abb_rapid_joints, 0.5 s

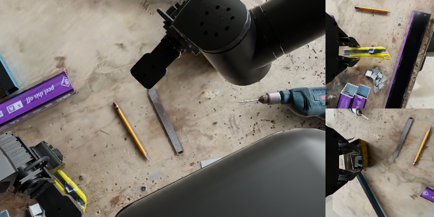R joints -73 -36 113 -117 8 68 52, 418 -153 122, 26 -15 -96, 91 37 19, 47. L joints -72 56 -122 -112 -34 -2 -54, 287 219 51, -1 1 -100, -29 96 1, 32. Camera 162 20 898, 17 -8 -98, -41 -91 0
T_ROB_R: MoveAbsJ [-72.6,-36.3,112.9,-117.1,7.8,67.7,51.6], vmax, fine, tool0;
T_ROB_R: g_MoveTo 47.4;
T_ROB_L: MoveAbsJ [-71.6,56.2,-122.1,-112.5,-34.2,-1.9,-54.2], vmax, fine, tool0;
T_ROB_L: g_MoveTo 31.8;

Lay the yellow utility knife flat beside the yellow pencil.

T_ROB_R: MoveAbsJ [-40.4,-45.3,88.5,-136.7,5.4,84.5,40.0], vmax, fine, tool0;
T_ROB_R: g_MoveTo 17.7;
T_ROB_L: MoveAbsJ [-67.3,38.4,-115.9,-99.5,-31.1,-3.9,-56.8], vmax, fine, tool0;
T_ROB_L: g_MoveTo 15.4;
